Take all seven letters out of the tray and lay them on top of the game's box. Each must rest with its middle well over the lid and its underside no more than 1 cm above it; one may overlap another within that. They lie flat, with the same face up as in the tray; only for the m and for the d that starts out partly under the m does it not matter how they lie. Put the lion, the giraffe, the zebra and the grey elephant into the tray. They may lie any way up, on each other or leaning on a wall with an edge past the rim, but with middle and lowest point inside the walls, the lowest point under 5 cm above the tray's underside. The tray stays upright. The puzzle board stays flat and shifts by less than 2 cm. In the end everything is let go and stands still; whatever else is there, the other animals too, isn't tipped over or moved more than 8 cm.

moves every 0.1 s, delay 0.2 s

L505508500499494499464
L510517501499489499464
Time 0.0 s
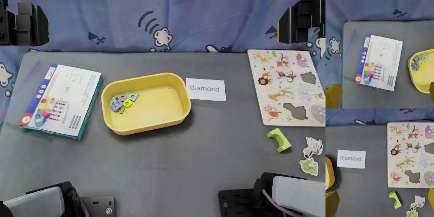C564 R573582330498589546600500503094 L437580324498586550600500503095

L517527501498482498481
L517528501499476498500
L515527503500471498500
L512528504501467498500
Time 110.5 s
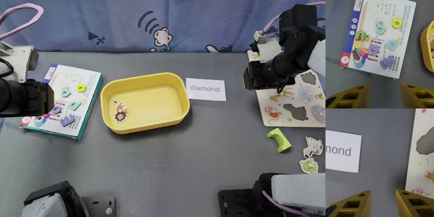C564 R571634335496596529600502508025 L437613309498591542600499506032

R543499514504513498500
R541501514504513498500
R531497514505509498500
R525498515506507498500
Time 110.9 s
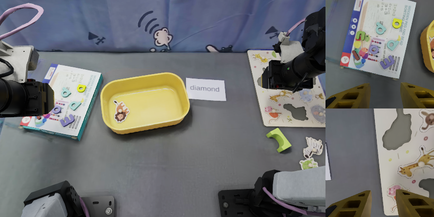C564 R583636336500596528600502494025 L437613309498591542600499506032

R521500515506506497500
R520503514506506497500
R518504512505506498500
R516503509504505498500
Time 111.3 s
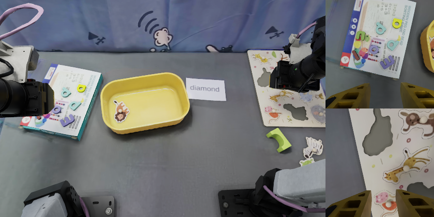C564 R590640338502596529599502486025 L437613309498591542600499506032

R514503506503505498500
R512503505503504498500
R512503504503504498500
R512504504503504498500
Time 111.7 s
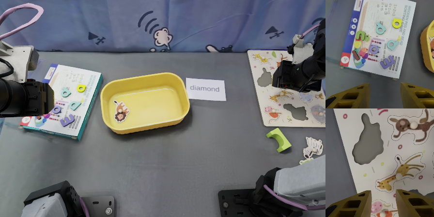C564 R593642339504595530598502482025 L437613309498591542600499506032

R512503504502504498500
R510501504502503498500
R508499504502502498500
R507497504503502498500
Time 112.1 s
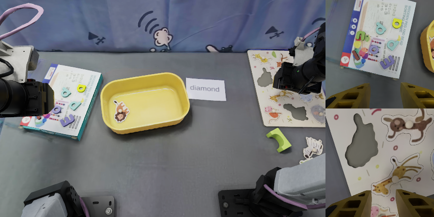C564 R594644340505595530598502479025 L437613309498591542600499506032

R507496503502502499500
R506497503502502499500
R506497503
R505497503
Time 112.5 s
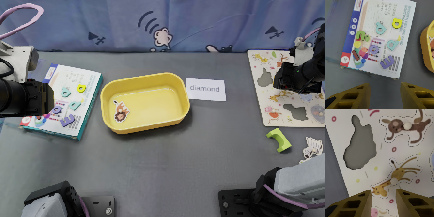C564 R595644340505595530598501478025 L437613309498591542600499506032

R503497503
R502497502
R501497502
R501498502
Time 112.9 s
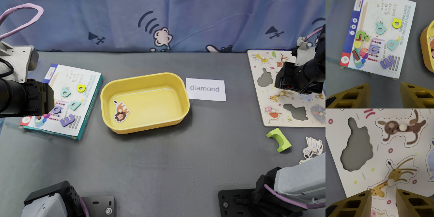C564 R596644340506595531597501477025 L437613309498591542600499506032

R501498502
R501498502
R501498501
R501498501
R501498501
R500498501
R500498501
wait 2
R503508499
R506516498
R505516497
R502522495
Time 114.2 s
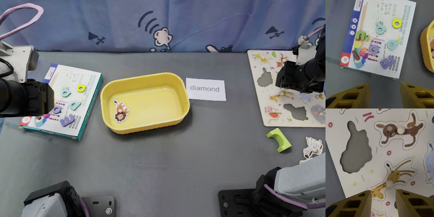C564 R598643341507594533597501476025 L437613309498591542600499506032

R499523494
R499523495
R499522494
R498518495
